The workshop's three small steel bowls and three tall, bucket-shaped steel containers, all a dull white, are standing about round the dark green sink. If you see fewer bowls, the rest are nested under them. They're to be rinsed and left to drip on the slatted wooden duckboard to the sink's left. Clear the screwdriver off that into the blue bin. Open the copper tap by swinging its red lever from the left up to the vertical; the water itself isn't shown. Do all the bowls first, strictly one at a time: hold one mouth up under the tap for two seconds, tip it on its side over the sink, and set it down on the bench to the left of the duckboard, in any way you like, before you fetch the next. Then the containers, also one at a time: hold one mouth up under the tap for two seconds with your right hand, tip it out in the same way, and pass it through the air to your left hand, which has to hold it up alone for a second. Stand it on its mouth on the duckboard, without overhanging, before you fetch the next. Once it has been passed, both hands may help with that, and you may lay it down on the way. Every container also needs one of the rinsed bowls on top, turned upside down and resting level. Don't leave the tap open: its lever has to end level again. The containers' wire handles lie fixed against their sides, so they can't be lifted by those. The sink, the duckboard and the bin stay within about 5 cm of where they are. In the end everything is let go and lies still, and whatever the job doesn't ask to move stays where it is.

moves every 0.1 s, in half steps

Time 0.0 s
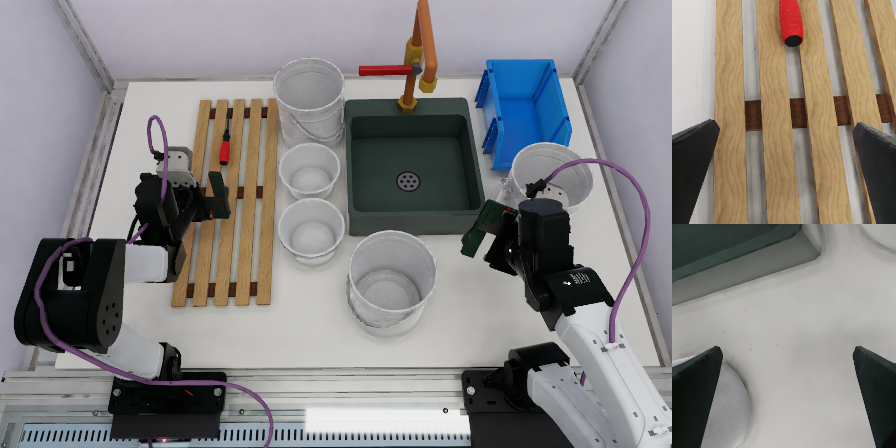C561 R563705353496565576592532478087 L429717394511533594599493491087

L508496527484498503465
L514492553468494506465
L512488554472494506476
L514494553468494508500
L507522530459492508500
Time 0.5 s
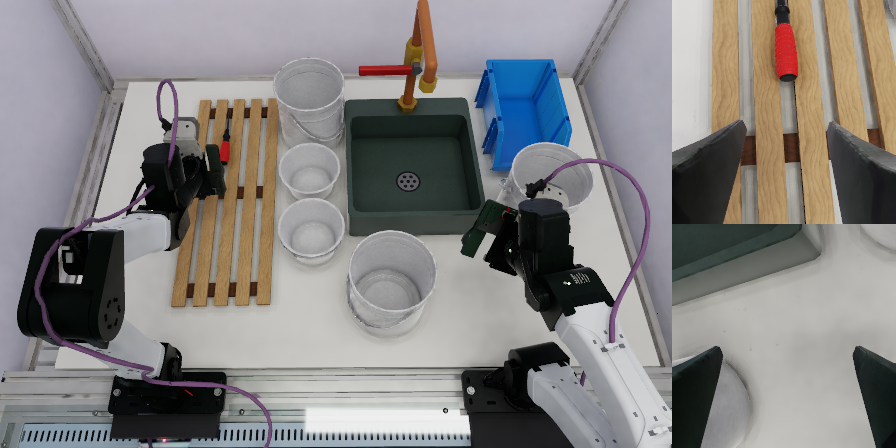C561 R563705353496565576592532478087 L431713404508543590600495493052

L507524534455490508500
L505512524468492506500
L503508516473492504500
L502512510475494503500
L506506517477494502500
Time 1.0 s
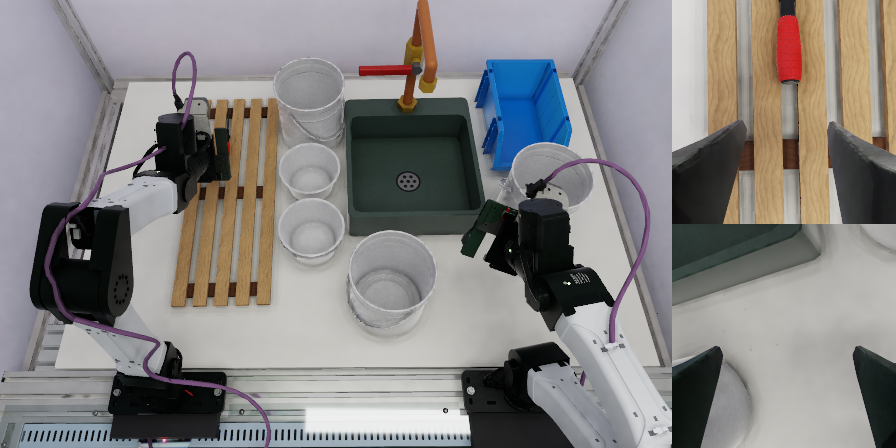C561 R563705353496565576592532478087 L432715410503559580600499497052

L507500521481496502500
L506496517486496502500
L505496515486496502500
L506496517486494502500
L507494519487494501500
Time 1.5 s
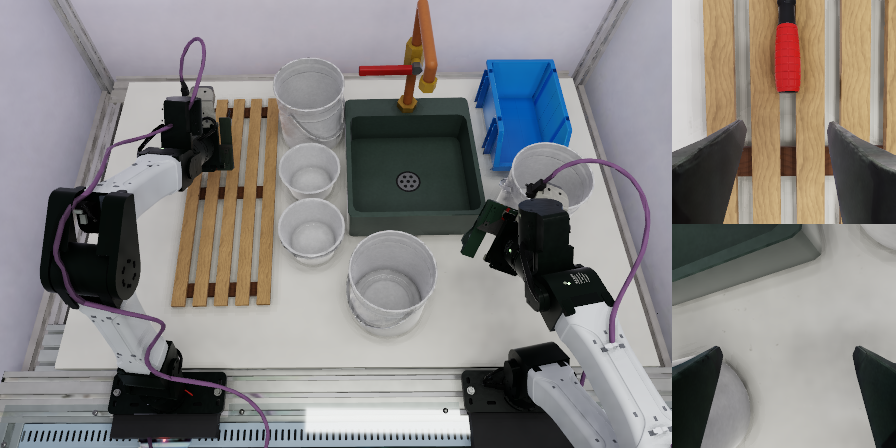C561 R563705353496565576592532478087 L433715413501566575600500498052

L506494513491496500500
L503496505496496500500
hold
L502494504
L503492507
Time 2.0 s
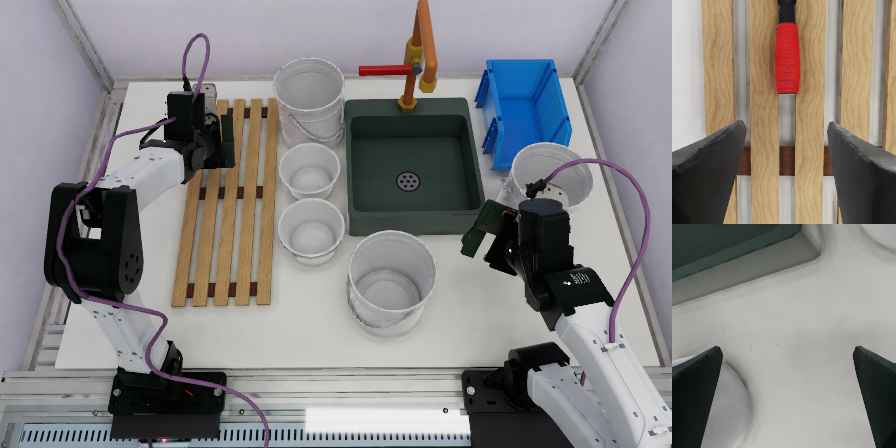C561 R563705353496565576592532478087 L434716413500569573600501499052

L503492507
L503492507
L503492507
L502496504
hold
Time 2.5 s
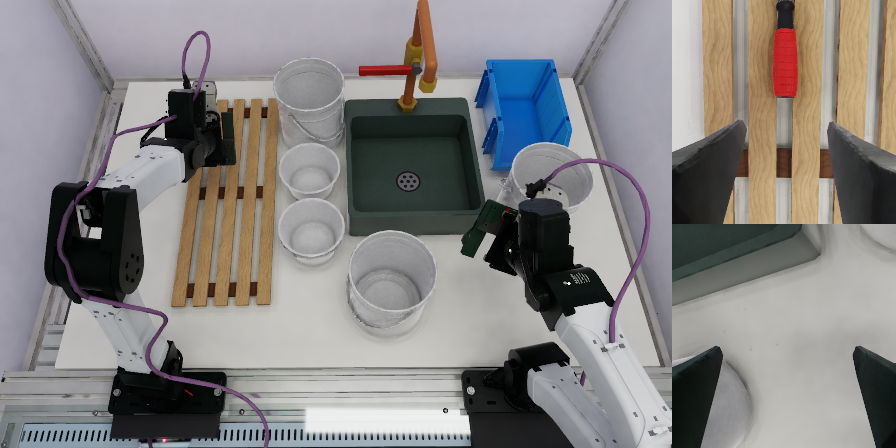C561 R563705353496565576592532478087 L434714414499568573600501500052

hold
hold
L499522516506500499500
L498536529513498500500
L498548538518498501500
L497538526515498500500
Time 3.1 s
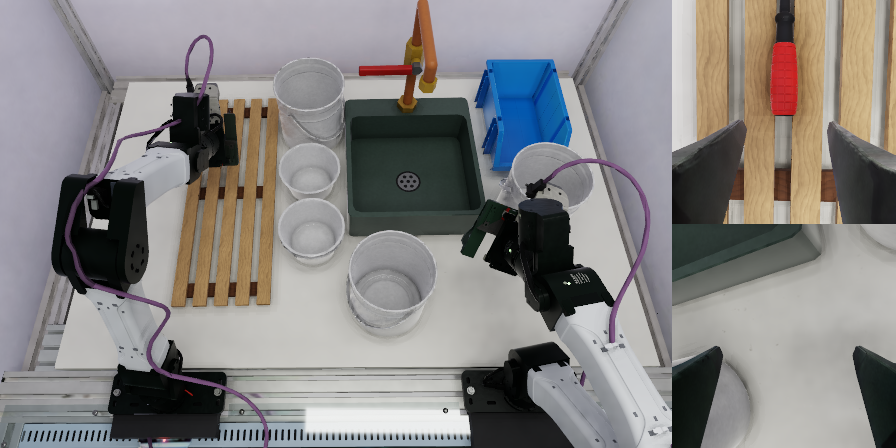C561 R563705353496565576592532478087 L434720418499566575600501501052

L498532519515498500500
L497520517515498500500
L497522517515498500500
L496528511511500499500
L497524503509500500500
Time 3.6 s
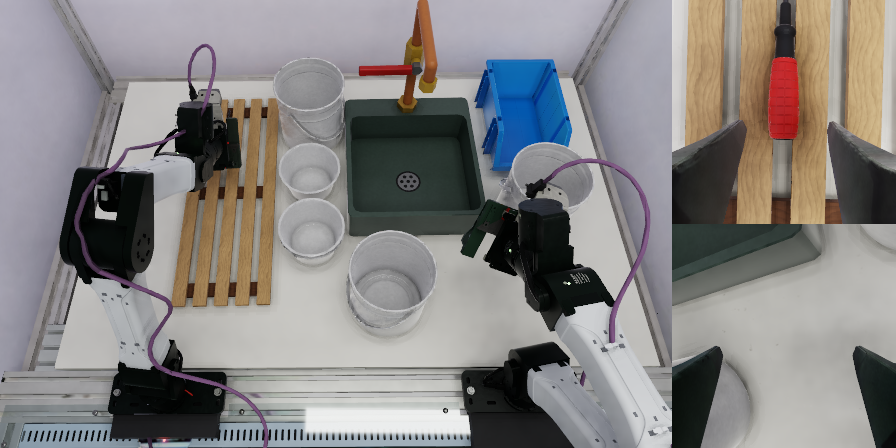C561 R563705353496565576592532478087 L434724421498562579600500502052

L496520500506500499500
L497518499
L497520497
L497528493
L496528491
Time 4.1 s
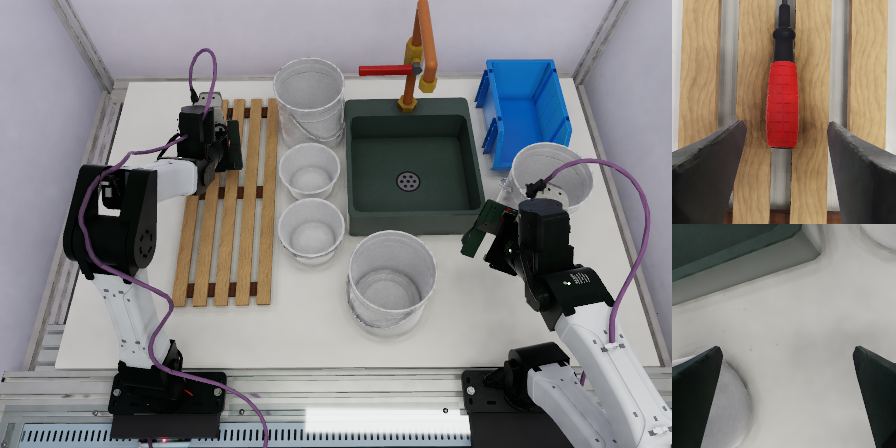C561 R563705353496565576592532478087 L434727422499560580600500502052

L496522491
L495514494
L497510493
L496510491
L497508493
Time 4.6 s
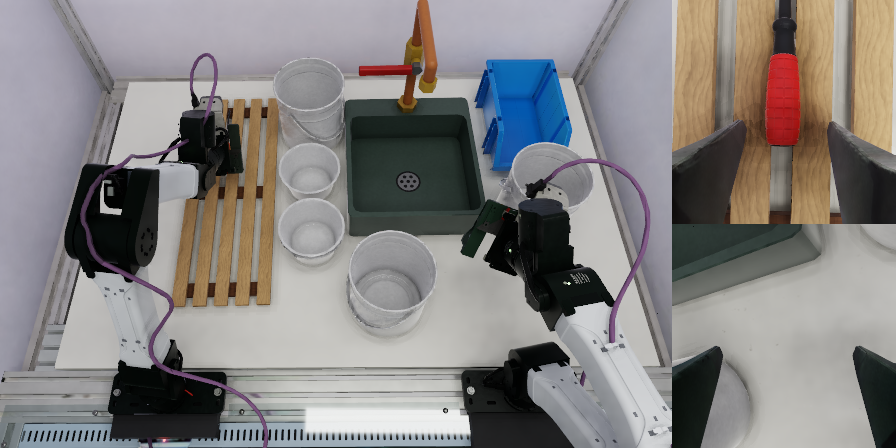C561 R563705353496565576592532478087 L434729421499560580600500502052

L497504497
hold
hold
hold
hold
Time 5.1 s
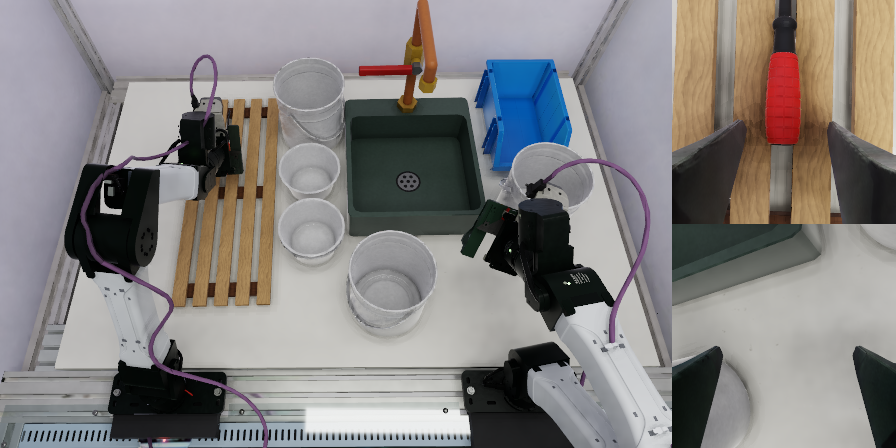C561 R563705353496565576592532478087 L434729421499559581600500502052

hold
L501500497501500502460
L501500497499500503460
L499500498500500500460
L500498500500500500479
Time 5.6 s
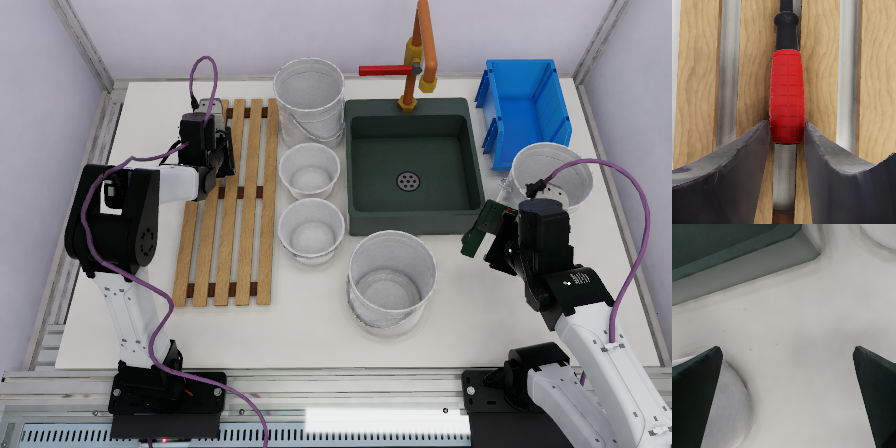C561 R563705353496565576592532478087 L434729421498559580600501503021

L500498500500500500479
L503498501500502500479
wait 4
L503494501
L503490501
L503454501
L503418501
L501418502
L501424506
L500444509506500499490
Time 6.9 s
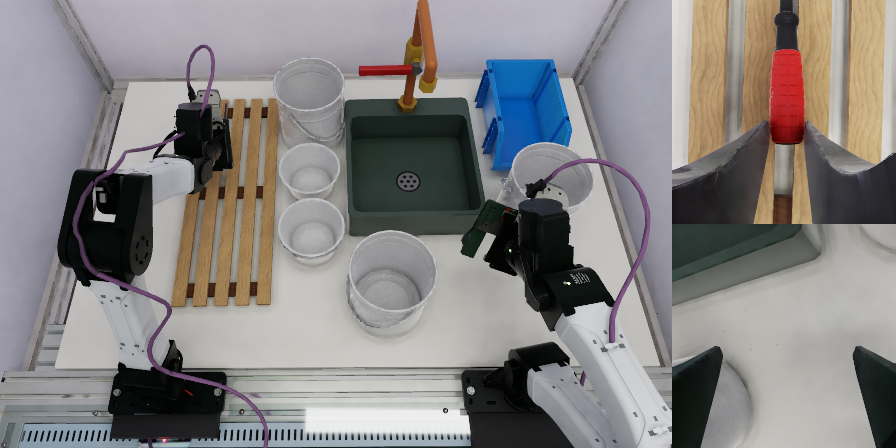C561 R563705353496565576592532478087 L434723420498561579600501502021

L500466504
L501470506
L502466510506500499490
L501464513508500498490
L501468511509500500490
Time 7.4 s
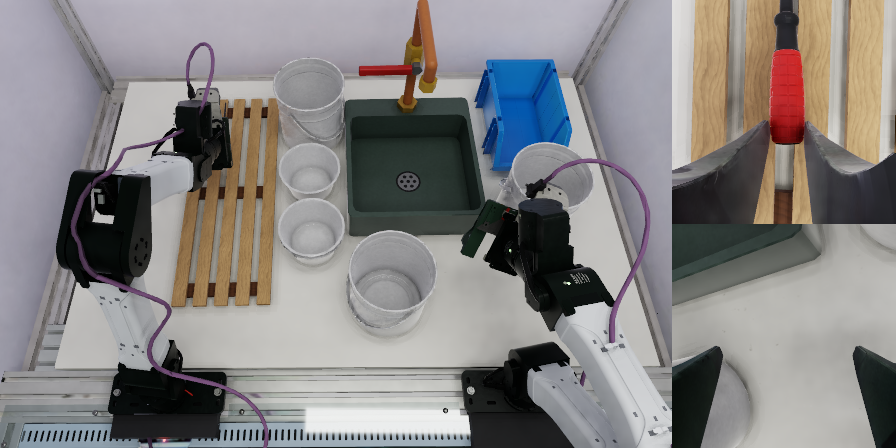C561 R563705353496565576592532478087 L434721420498561579600501502021

L500476509506500499490
L500488504
hold
L500506500
L502506499
L501506497
L499506498
L499506498
L499506498
L501506497
L499504498
L499506498
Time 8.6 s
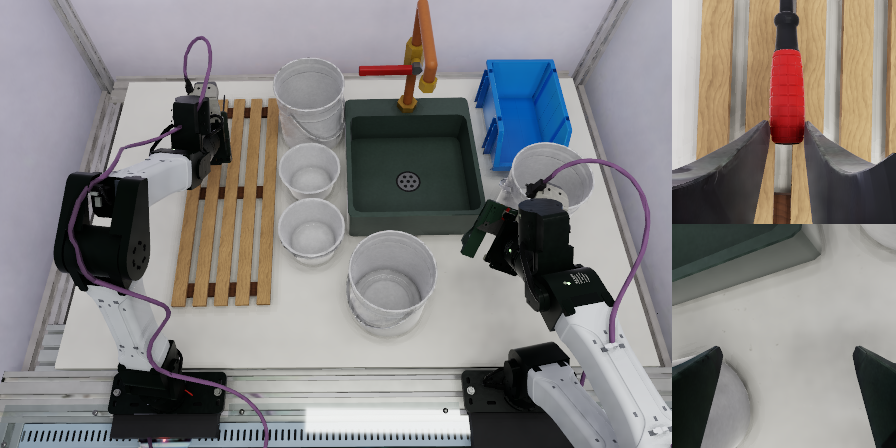C561 R563705353496565576592532478087 L434718421498559581600500502021

R491492515503500507465 L525492486500502491490
R481484531506502513465 L549480473500506480490
R473476546509502520475 L570466461500508471490
R474470545513502518500 L561470461499506474490
R469452552519502522500 L565470459498506472490
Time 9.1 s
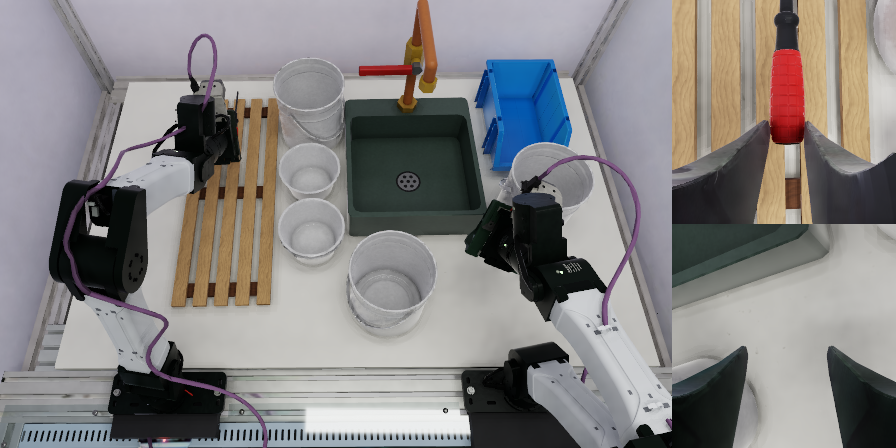C561 R562708355494567574591534476053 L441714419506557582600493498021

R463438559524500524500 L563478455493504470490
R457428568526500528500 L572484447489506466490
R462430561524500524500 L560490454489504472490
R458426561524500524500 L563486455491504471490
R453424561527498525500 L565484455490504469490
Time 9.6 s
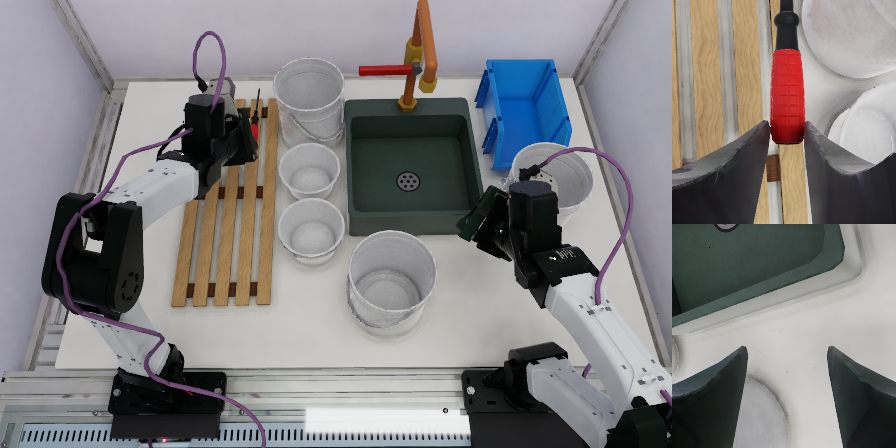C561 R557705363489563577586545476053 L454707413519555581597477493021

R445416567529498529500 L576484450489506466490
R454422559527498525500 L562488458489504472490
R452422558525498526500 L564488462488506470490
R449422557526498528500 L569490464488506470490
R441418563527498529500 L586486458489510466490
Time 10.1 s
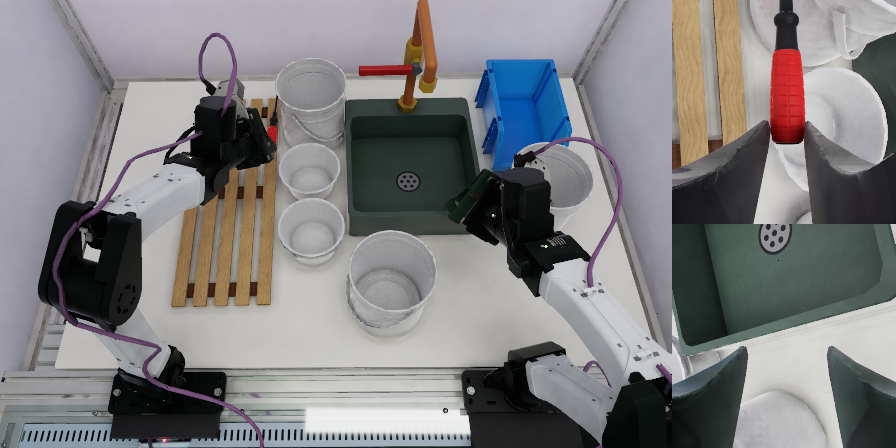C561 R551701370482557580580555478053 L463703409528553580592462493021

R452426553524498524500 L581488460490512469490
R452424553525500526500 L600482458491518467490
R449422557526500528500 L614476461494522463490
R441420563527500529500 L634470460494526459490
R452426553524500524500 L622472463497528464490
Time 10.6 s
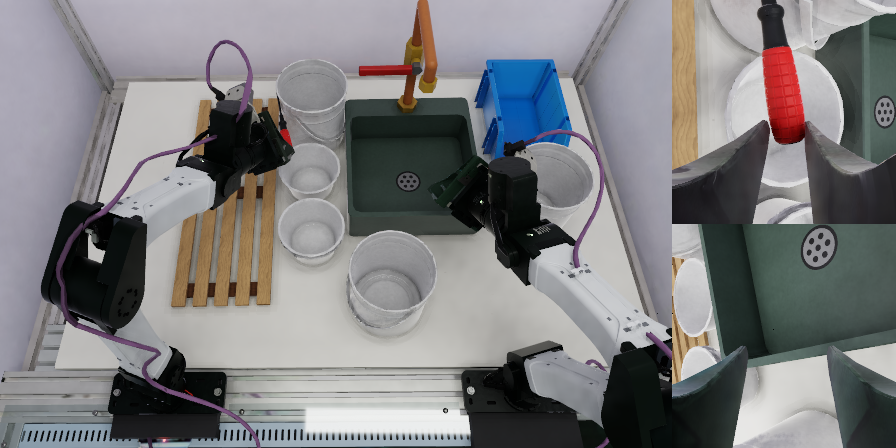C561 R545698376478551583574564480053 L471702406532554578587451497022

R453426555525500526500 L632470470499530461490
R452426558524500528500 L636468479501532460490
R443428564523500531500 L649466484502532453490
R452432553522498528500 L632464485505532458490
R450434554522496528500 L635456488507532457490
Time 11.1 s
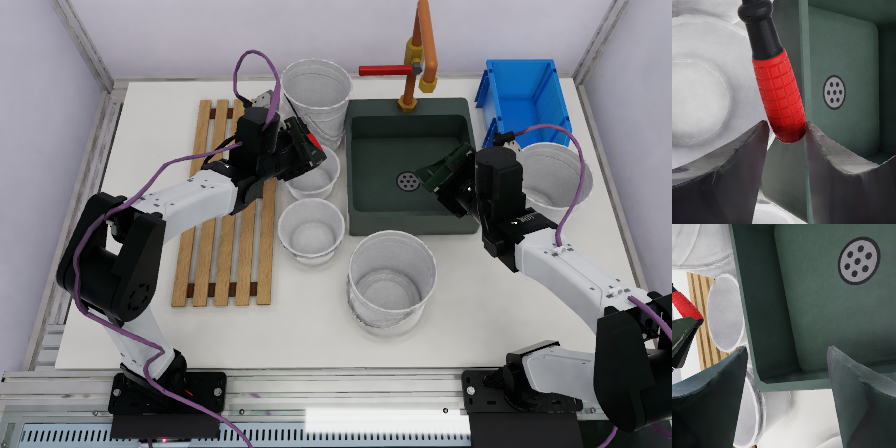C561 R538696384473545585566573482053 L489702402547550573578437493023

R452436558520496528500 L629454493509528456490
R446442565518494529500 L626458501507522457490
R453444555517494527500 L594478503502514466490
R457444546515492524500 L571490507498508472490
R462444542515490522500 L558490511499504474490
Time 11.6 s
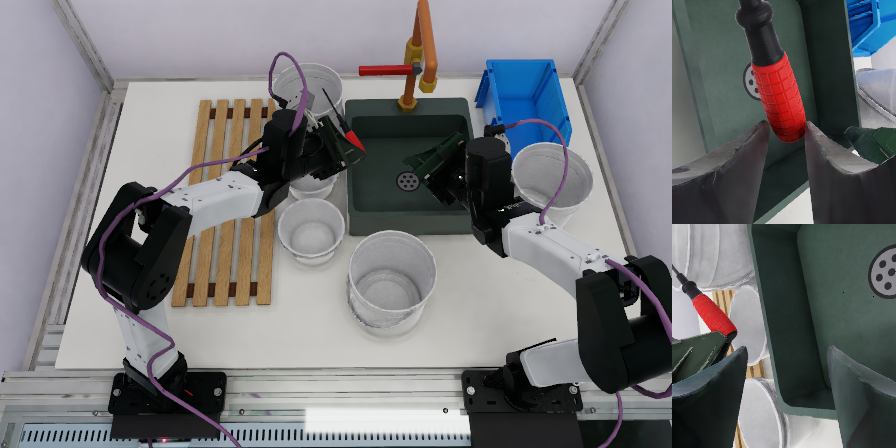C561 R533697391468542585558580482053 L508698400564538567563425481022

R466446542516490519500 L556488512500502476490
R472450539514490516500 L550490512501502478490
R476454533513492514500 L547494507500504480490
R480450533513494514500 L541494508499502483490
R482450533513496514500 L533494509500502485490
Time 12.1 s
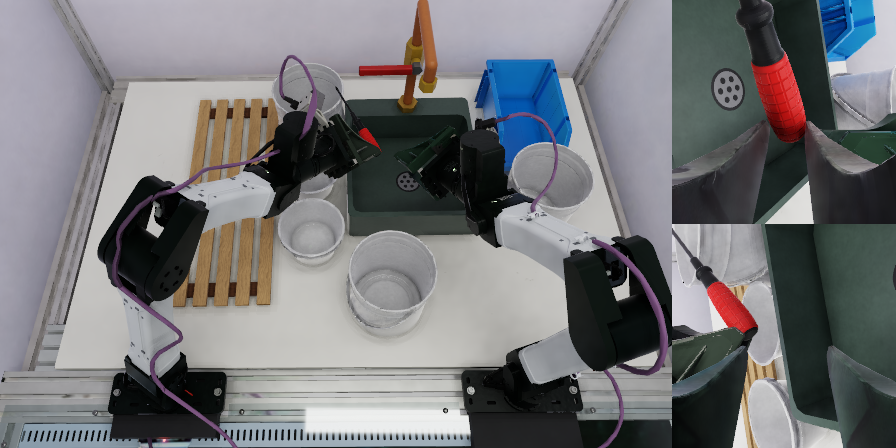C561 R529698394462542583555582484053 L514697401568532566556420480022

R486452533512496512500 L532494507500502487490
R486454531512496512500 L532496507500502487490
R486454531512496512500 L532498507499502487490
R487452528514496511500 L525500506498502490490
R489450525513496509500 L519500507498500492490
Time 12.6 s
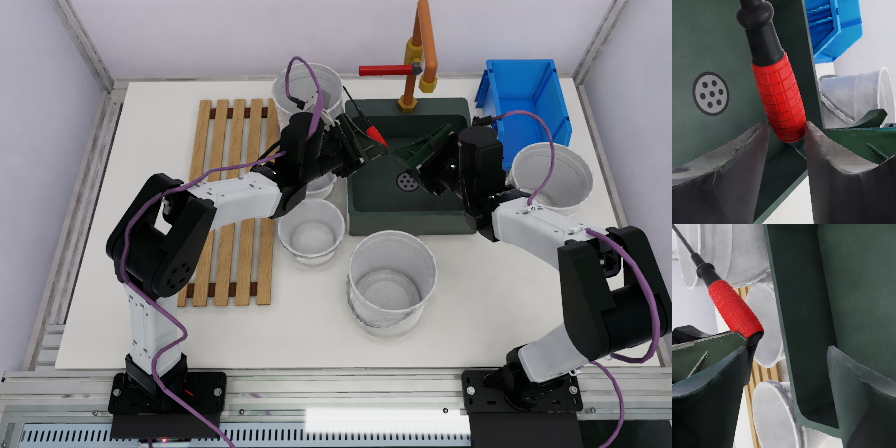C561 R528699395460542582553583483053 L518697401570529565553417480022

R491448524515498509500 L514500507499500494490
R490448522515498509500 L513502505499500494490
R492450521514498507500 L511504506
R492452521514498507500 L511504506
R493456519513500505500 L509506505
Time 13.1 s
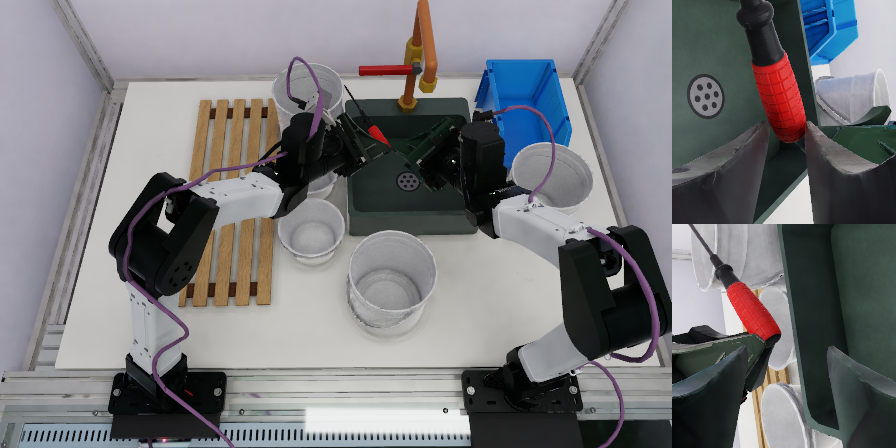C561 R528695397458538583551585487053 L519697401571527565551416480022

R495472513509500505500 L508502503
R497490503 L504498500
L503494501
hold
hold
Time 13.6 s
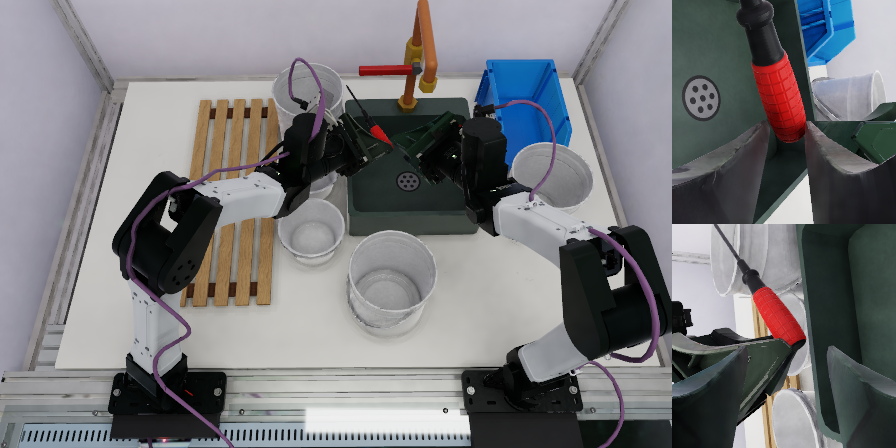C561 R527692399458534584549586489053 L520697402571526565550416480022

hold
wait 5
R491508513
R482512524
R478512532
R475506531
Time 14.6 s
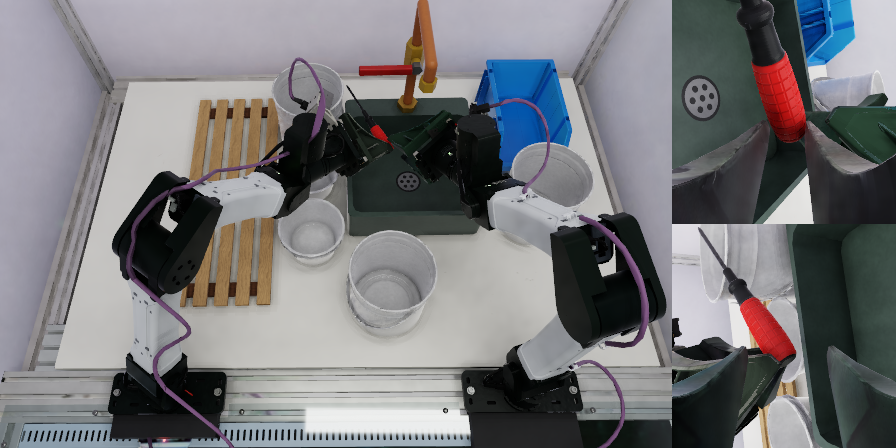C561 R526695402458537583550586487053 L520697402571526565550416480022

R477494522
R479490521
R485490520
R486494522
R485498520
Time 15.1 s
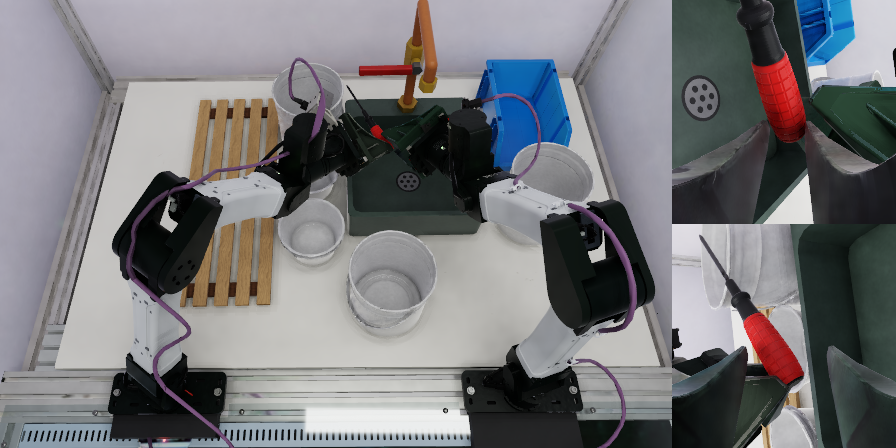C561 R524696405457536583550586488053 L520697402571526565550416480022

R484498518
R485496516
R488492512
R491490509
R492490506
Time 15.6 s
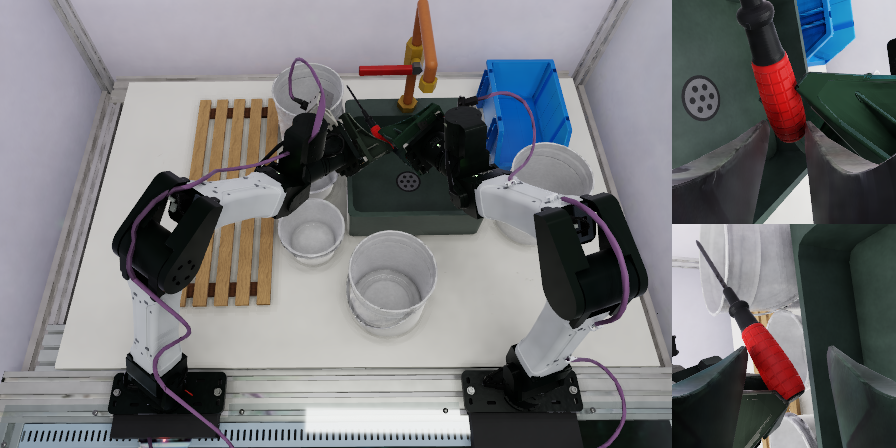C561 R522697407457536583550586488053 L520697402571526565550416480022

R493490503
R493492503
R493492503
R497494503
hold
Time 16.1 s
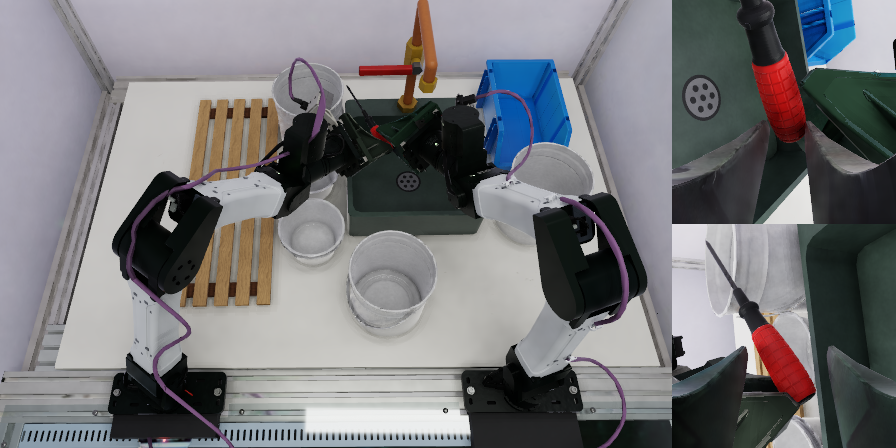C561 R521695408458535584549586489053 L520697402571527565550416480022

hold
hold
hold
R500502500500500500460
R500502500500500500460
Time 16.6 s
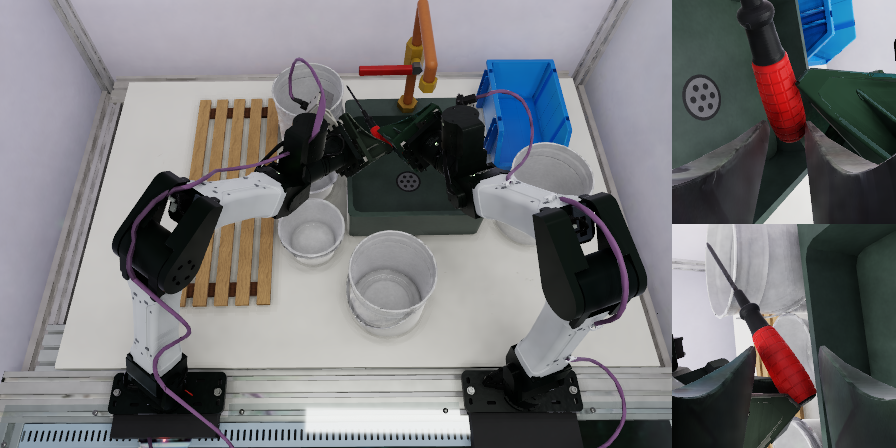C561 R522695408459534584549586489028 L519697402571527565550416481022

R500502500500500500460
R497508495497498499484 L501494502
R497508493497496499493 L501492502
R497508493 L501492502
R497508493 L503492501
R497508493 L503492501
R497508493 L501492502
R497508493 L501492502
R497508493 L501494502
R497508493 L503492501
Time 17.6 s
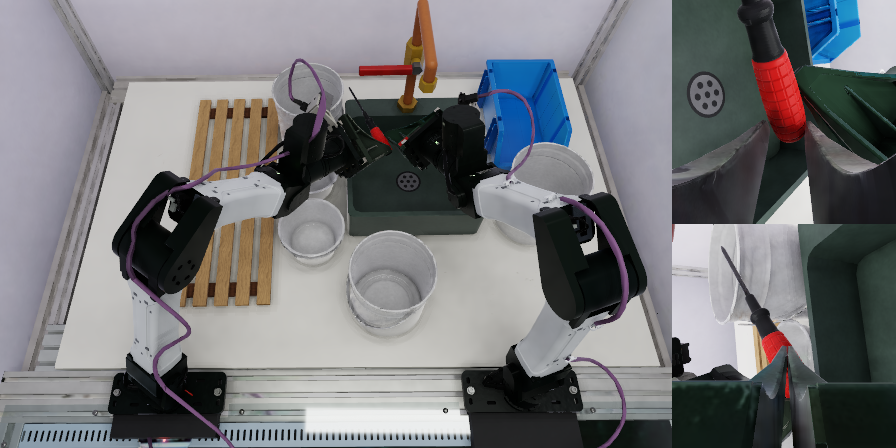C561 R522694409460533585549586489000 L519698401571528565551416482022

R497508493 L501494502
R497506493 L501494502
R497508493 L501494502
R497508493 L503494501
R496506495 L501494502
R497506495 L501494502
R497506495 L501494502
R497506495 L501494502
R497508495 L501494502
R498506496 L501494502
R504504498 L500494500
R507502501 L500494500
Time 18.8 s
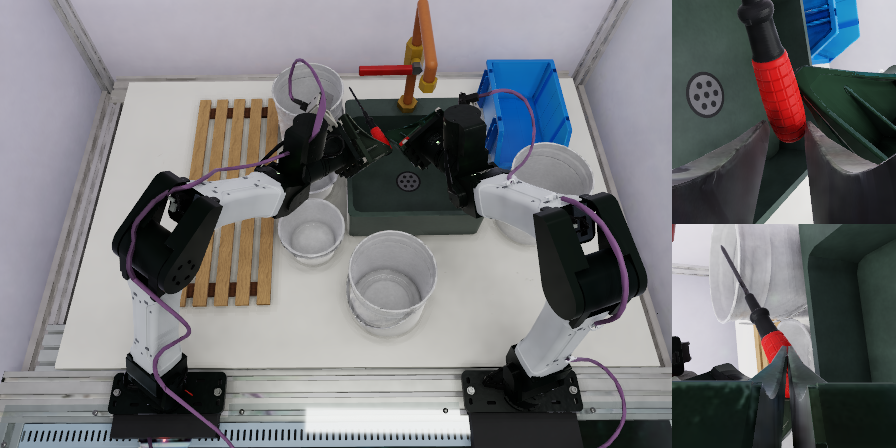C561 R522694409459533585549587490000 L519698401571528565551416481022

R509500505 L500496500
R510498507
R510498508
R515494504
R518490501 L499506498
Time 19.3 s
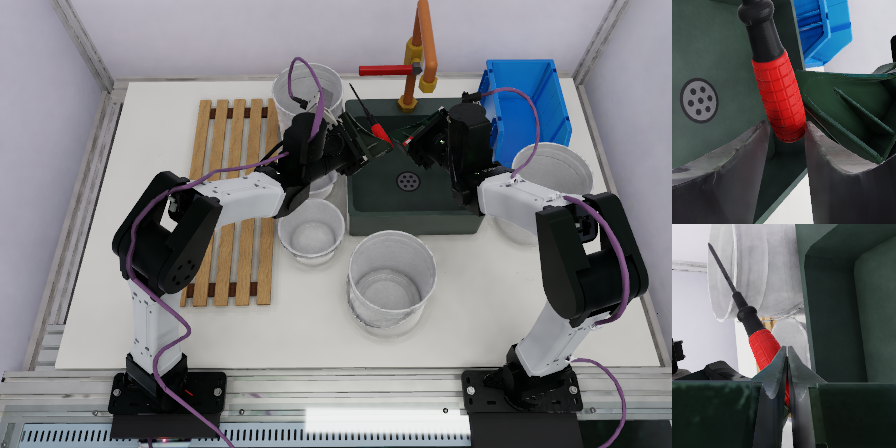C561 R524695408458535584549586489000 L520696402571525566549415479022

R522484490 L499508498
R522472485 L498514496494500505490
R522462481507504501500 L497518495494500505490
R520460486509504500500 L496520495492500506490
R518456492510506502500 L496518495492500506490
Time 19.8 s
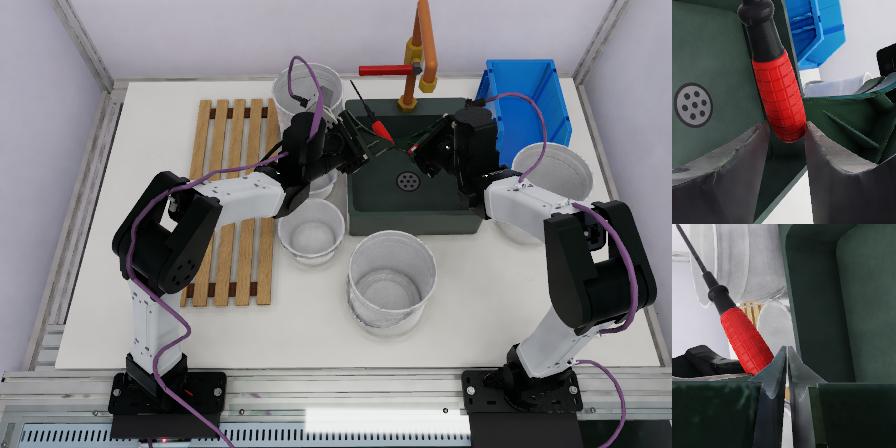C561 R526697404456540580551585485000 L520694402572523566548415477022

R519454498512506503500 L497520497492500506490
R525450502514510502500 L497520497492500506490
R531446505516514501500 L497518497494500505490
R535444510519516502500 L497514497495500504490
R537444514521518502500 L497510499
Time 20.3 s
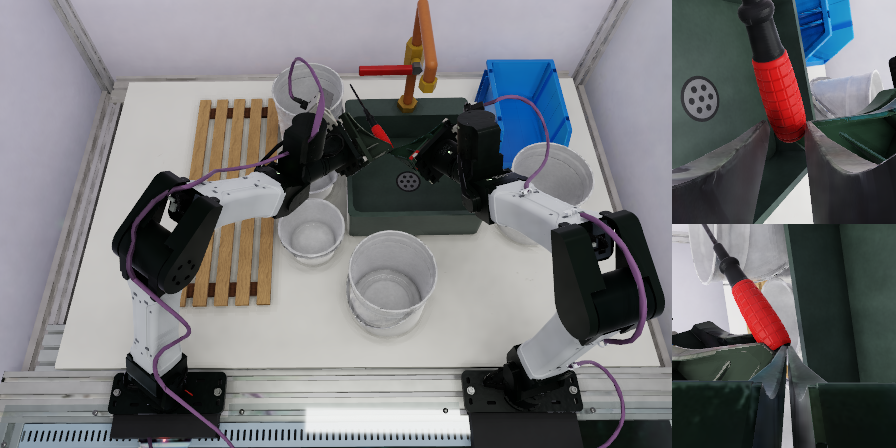C561 R525696399452541577551585486000 L520697402571526565549415480022

R538450520518518501500
R536454525518520501500
R536456530518520501500
R534456531518520501500
R536456530518520501500
R534456531518520501500
R533458529517518499500
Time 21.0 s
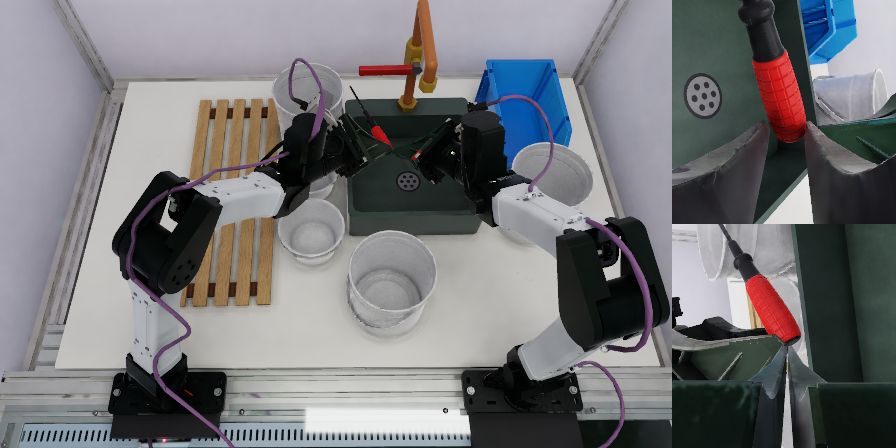C561 R525694398452540578550586487000 L519697401571527565550416480022

R527466525515516500500
R518482520508514498500
R510494513504508498500
R505502506
hold
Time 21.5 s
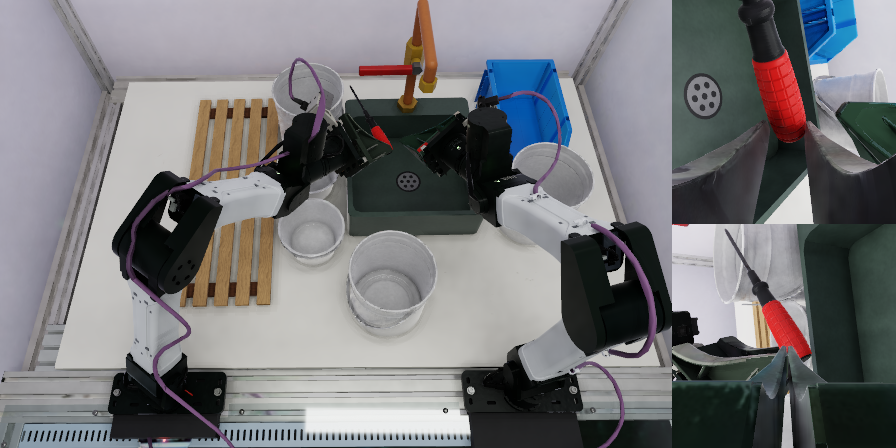C561 R529690401458535584550586489000 L519697401571527565550416480022

hold
hold
hold
hold
hold
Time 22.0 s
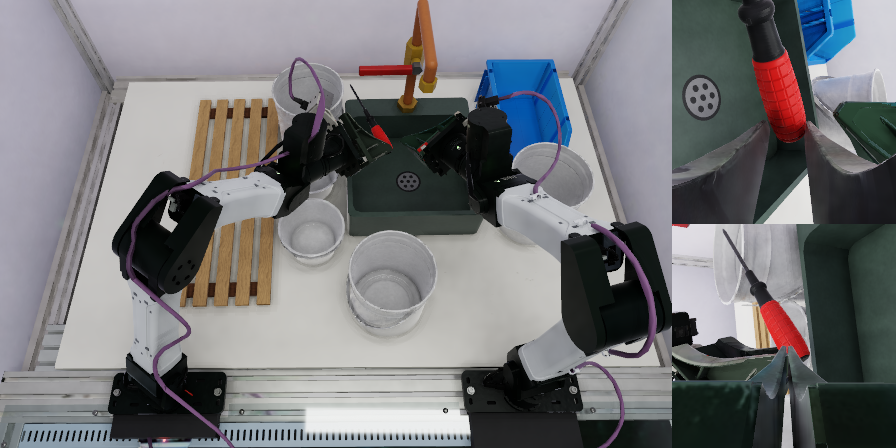C561 R529690401458535584550586489000 L520697402571526565550416480022

hold
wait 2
R513498481500490504540 L511504471497508497490
R525496460502478508540 L524506443492518493490
R527496454502476510540 L524506438492520493490
R522492439505466511515 L528500423490526489490
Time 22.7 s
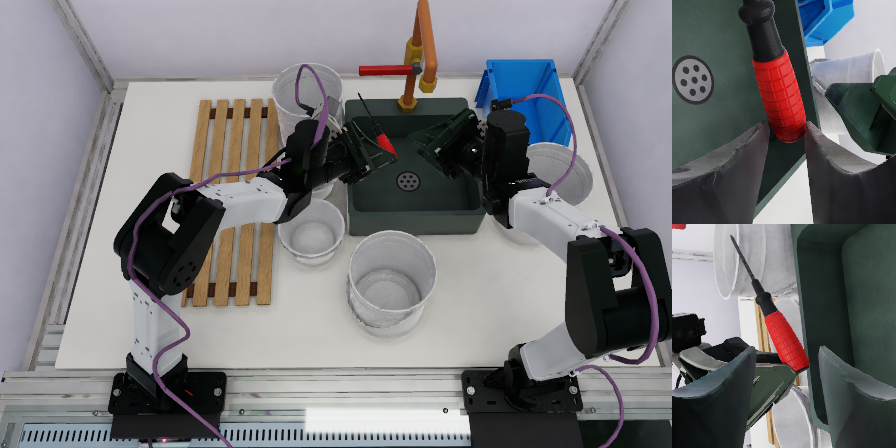C561 R535690399454534582547588490045 L522699396576527559548415478022

R507484433510456511511 L528484423492530482490
R501484427510448511500 L525470425495534476490
R501486425510444511500 L523458426498536472490
R493490424510446511500 L523452430503534472490
R486496423507448510500 L521454435503532474490
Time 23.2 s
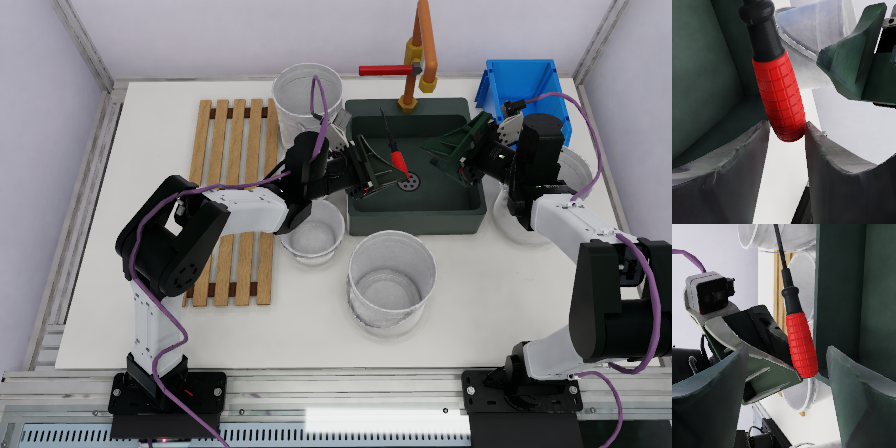C561 R539687392436528571541591502052 L526698386587520545535411472022

R482500427506454508500 L517462441503528477490
R484500441505464506500 L512472455501520482490
R487504449503470505500 L507482462498516486490
R489506452502474504500 L505490467495514489490
R492510453502476504500 L505496467494514492490
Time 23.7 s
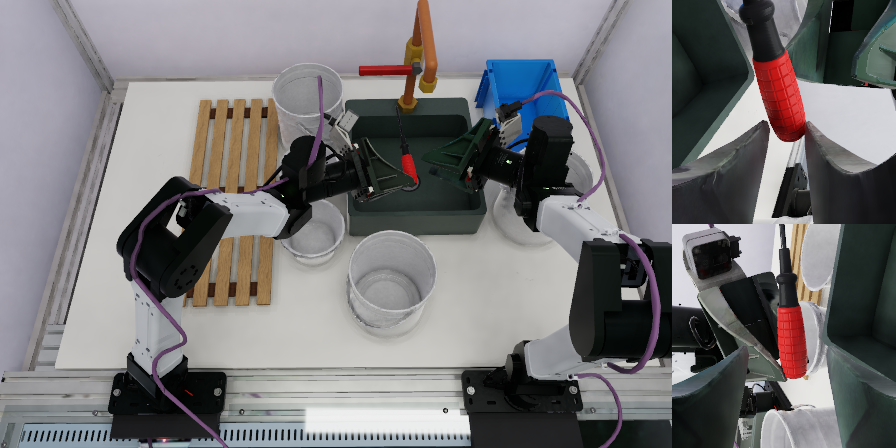C561 R537686385422522558535593513052 L529691379594507534520409463022

R492512455499476503500 L505500467494514492490
R492514455497478503500 L505506469493514494490
R492514455497478503500 L505510469493514494490
R492514459495482503500 L503514474492510497490
R493516466495486503500 L502518481490506498490
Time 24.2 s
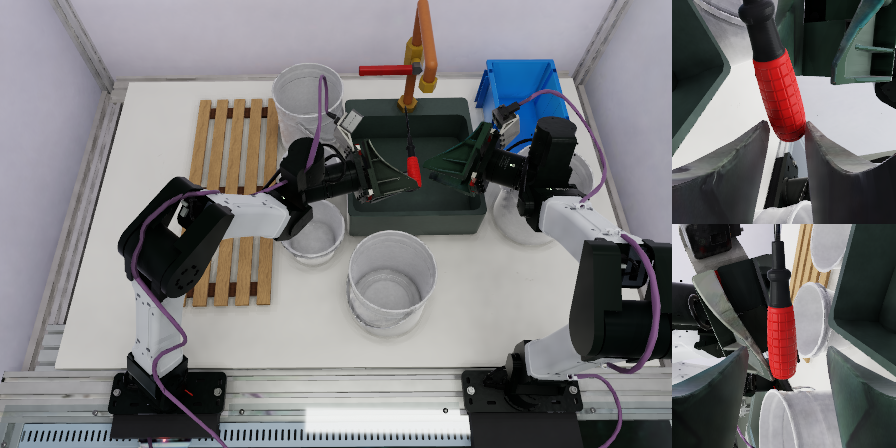C561 R537685381417519552533593518052 L530688375596502527513410459022

R494516472494490501500 L502522486489504501490
R495516476494492501500 L499522489487502501490
R495516476494492501500 L500526491488502503490
R496516478494492501500 L498526492488502503490
R497514479494494501500 L499524494488500503490
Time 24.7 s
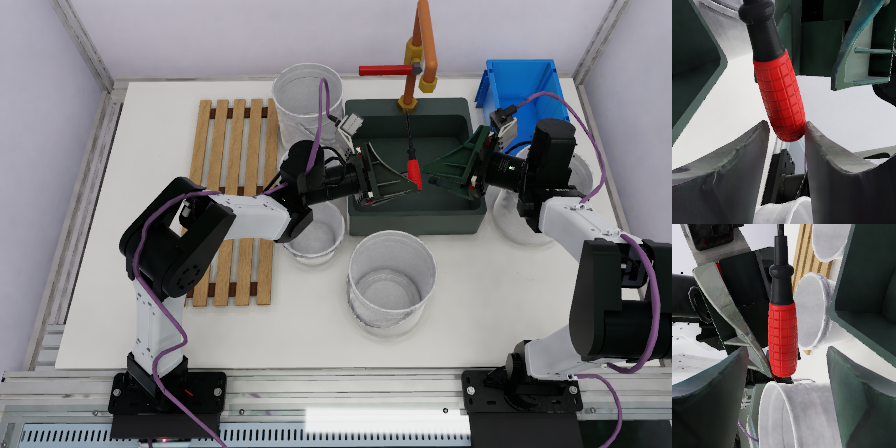C561 R536686379415520549532593518052 L530689374597502526512409461022

R498510486496496502500 L500516496492500502490
R498504492 L501506497
hold
R501494502
R501494502
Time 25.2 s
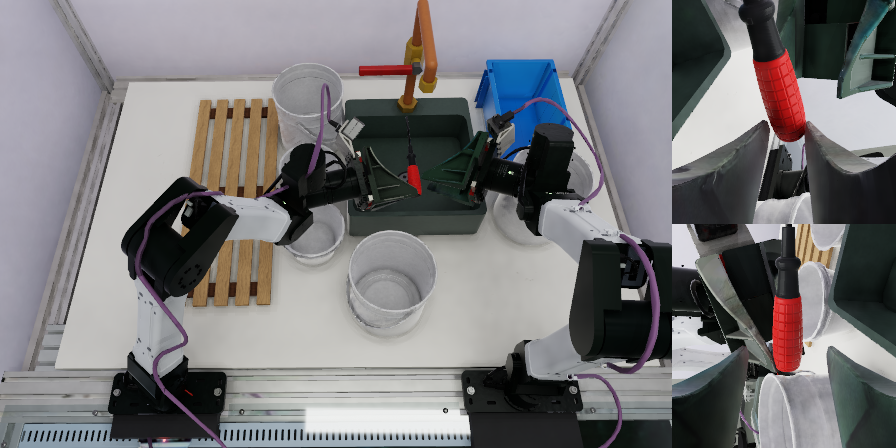C561 R536688377414520547531594516052 L530691373597503525513407464022

R502494504
R499494503
R499494503
R499496503
R499496503
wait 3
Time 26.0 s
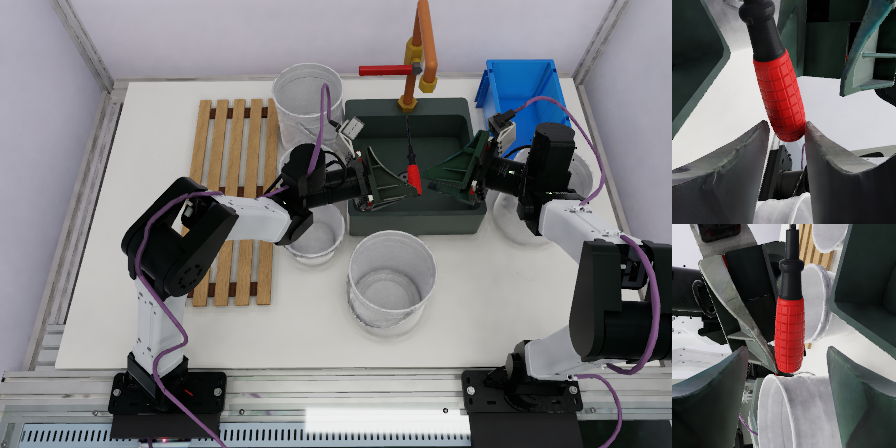C561 R536687378414520548531593517052 L530691373597503525512408464022

hold
R485504507497500499500
R474508510495498498500
R469512514495498498500
R466514516495498498500
R474512521
R480508524
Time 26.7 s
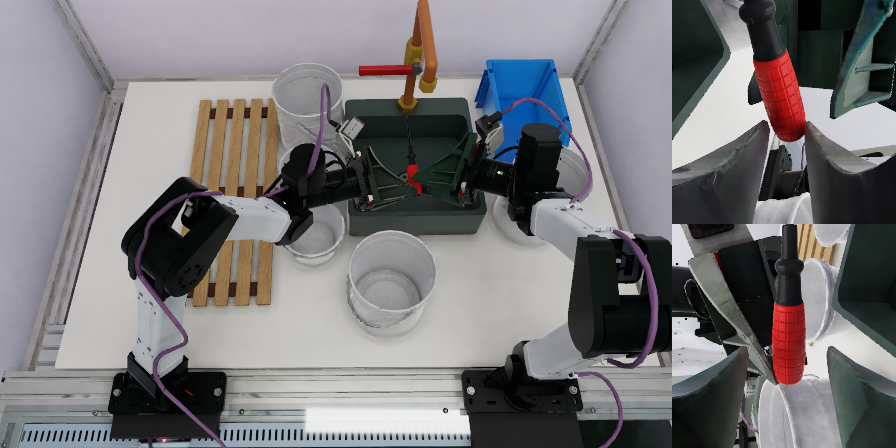C561 R532689377413521545531594516052 L530691373597503525512408464022

R483504525
R481504526
R479504527
R478502528499502498500
R483500525
